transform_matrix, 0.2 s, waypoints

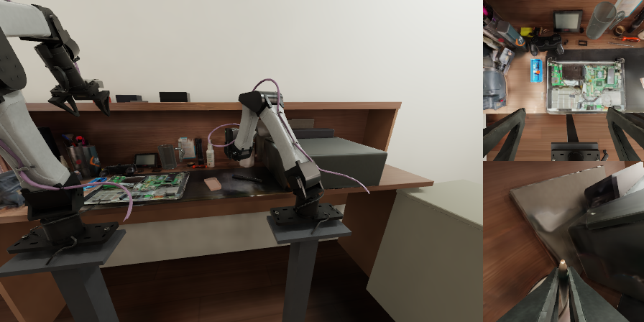R 485 -246 133, 71 -70 -1, -64 -65 -41, 9. L 269 352 310, 48 0 -88, 0 -100 0, 90. Camera -395 -64 338, 94 -13 -32, -14 -99 0
right matrix: -0.284 -0.643 0.711 0.485 -0.297 -0.646 -0.703 -0.246 0.912 -0.411 -0.008 0.133; gripper: 0.009
left matrix: 0.878 0.001 0.479 0.269 0.003 -1.000 -0.003 0.352 0.479 0.004 -0.878 0.310; gripper: 0.090

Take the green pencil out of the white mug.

right matrix: -0.328 -0.629 0.704 0.462 -0.304 -0.636 -0.710 -0.246 0.894 -0.447 0.017 0.183; gripper: 0.005
